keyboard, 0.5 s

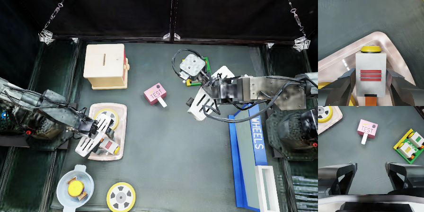R 104 552 243, -31 89 34, 63 -8 77, 49. L -193 751 135, 19 98 -11, -51 0 -86, 40. Camera 784, -1 93 36, 100 1 0

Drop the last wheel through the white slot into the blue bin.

R> a2 r24 s51 k10 e5 j8 x1 L> r24 s1 z13
